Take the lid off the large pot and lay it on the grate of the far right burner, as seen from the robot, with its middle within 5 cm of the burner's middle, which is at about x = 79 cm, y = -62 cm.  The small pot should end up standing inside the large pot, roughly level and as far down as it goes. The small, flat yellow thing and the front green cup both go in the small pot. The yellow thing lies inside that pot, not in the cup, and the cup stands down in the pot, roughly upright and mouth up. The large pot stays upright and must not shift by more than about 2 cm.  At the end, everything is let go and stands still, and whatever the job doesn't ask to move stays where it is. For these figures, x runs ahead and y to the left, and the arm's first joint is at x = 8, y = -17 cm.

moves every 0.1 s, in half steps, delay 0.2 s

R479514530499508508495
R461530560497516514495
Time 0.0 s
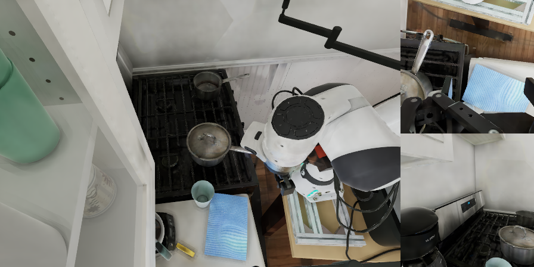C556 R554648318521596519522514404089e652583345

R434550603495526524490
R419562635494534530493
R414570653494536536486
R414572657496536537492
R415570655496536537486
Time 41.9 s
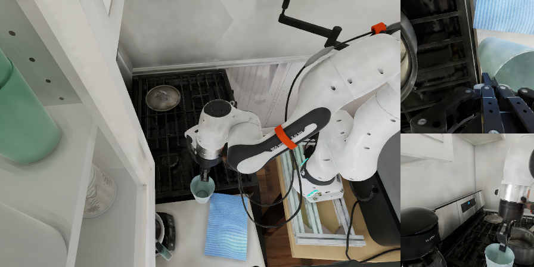C556 R503697333490599487496487401003e616578347

R504472523
R506446548504500500498
R512410581508498497498
R516382604509498495498
R520366616509498495498
R519362618509498495498
R520368620509498495498
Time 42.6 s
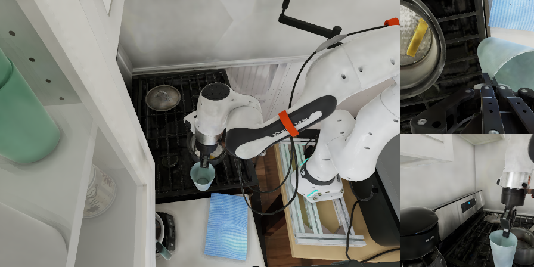C556 R504683347492599492495492400002e621578348

R518376620509496495498
R515410632509496495498
R514440642509496495498
R512504624507496494498
R509554601505496493498
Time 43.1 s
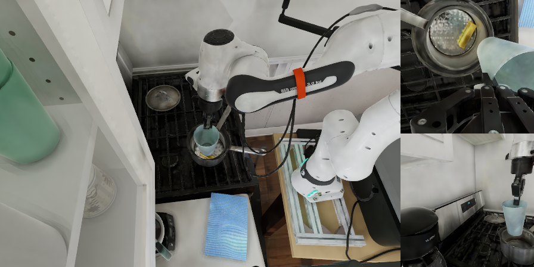C556 R508661375495600500494500400002e626578349

R505590562503494493498
R498608538502494496498
R496614520500494500498
R498614514501494503498
R501610513500494504498
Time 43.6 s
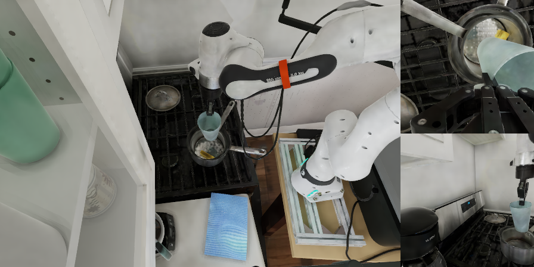C556 R510673386500600502494502400002e622578351

R503606514500496504498
R504592512500496506498
R504576510500496504498
R501560507500496504498
R500546506500496504498
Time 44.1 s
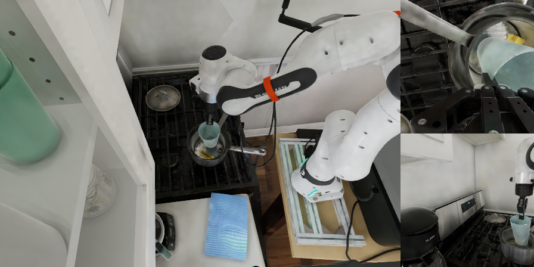C556 R511690389500600502494502400002e616578352

R498530504500496506498
R498518504500496506498
R497510501500496506526
R497506501500496506526
R498506499498496504524
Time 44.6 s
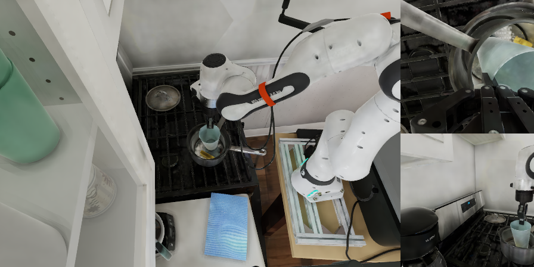C556 R511695390500600503495503400004e613578353

R498506499498496504515
R501506498498498504506
R500506496
R500504494
R499500491
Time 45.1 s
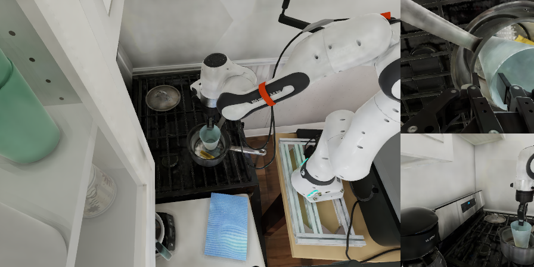C556 R511696391499600503496503400028e613578353

R499498491
R499498493
R498496495
R500498496
hold
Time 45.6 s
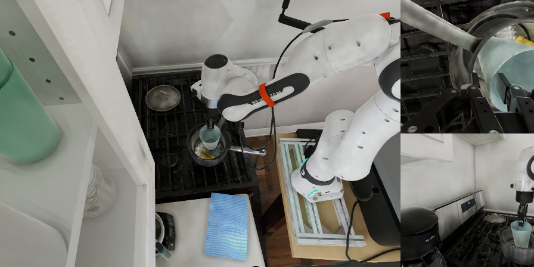C556 R511696390498600502496502400028e614578353

hold
hold
hold
R503470499
R503438499
R520398498500500500506
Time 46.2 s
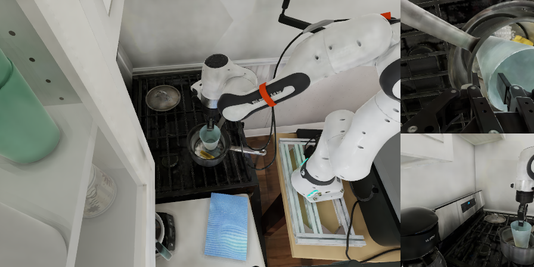C556 R510696390498600502496502400028e616578353

R540368497501500498506
R566368497501500498516
R584376500502500496511
R569418505502498494508
R550456510504498495500
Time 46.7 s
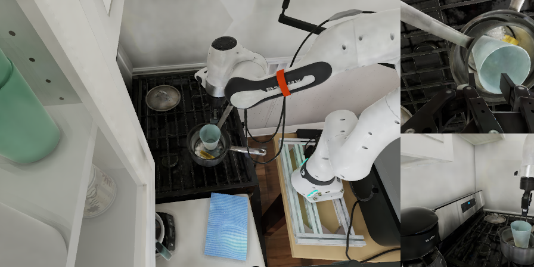C556 R516676388496600500496500400045e627578351

R531488515507500494500
R519504516507500492500
R514508519507500492500
R511504520507500492500
R508502516505500493500
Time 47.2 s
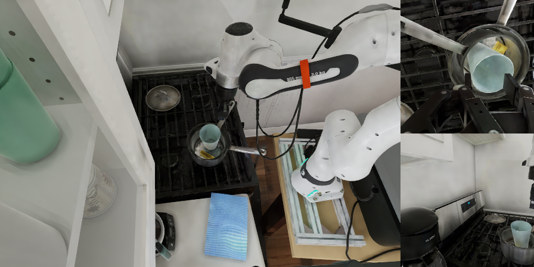C556 R521671387495600500497499400045e636579349

R504500512504502495500
R500498506
R497498503
R496496500
R496496500
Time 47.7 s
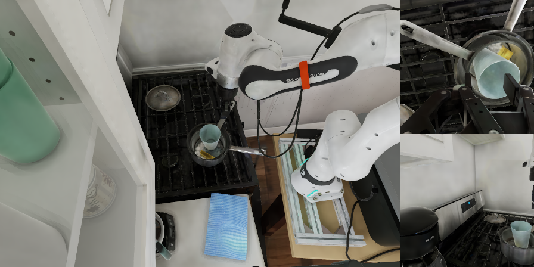C556 R523671389498600502497502400045e635579349

R496496500
hold
hold
hold
hold
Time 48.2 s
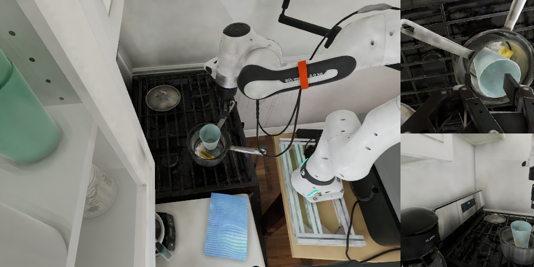C556 R522671389498600502496502400045e635579349

hold
hold
hold
hold
hold
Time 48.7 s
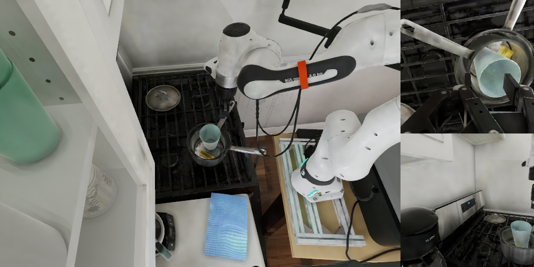C556 R522671389498600502496502400045e635579349

hold
hold
hold
hold
hold
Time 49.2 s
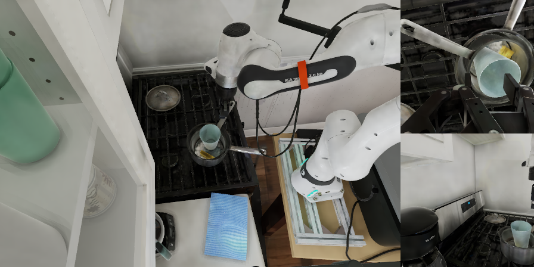C556 R522671389498600502496502400045e635579349

hold
